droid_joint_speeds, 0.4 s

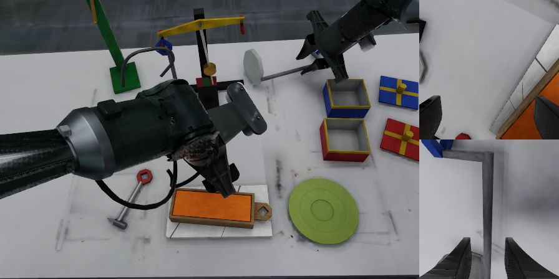R joints 1 134 -109 30 58 54, 523 -201 61, 23 42 -88, -88 -29 -37, 29. L joints -54 97 -66 17 47 -2, 264 23 125, 34 -8 -94, -85 -45 -27, 81. Camera 17 -2 569, 52 5 -85, -2 -100 -7

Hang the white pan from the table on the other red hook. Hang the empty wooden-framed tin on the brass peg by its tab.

[0.00, 0.00, 0.00, 0.00, 0.00, 0.00, 0.71, -0.11, 0.22, -0.19, -0.26, 0.29, 0.64, 0.15]
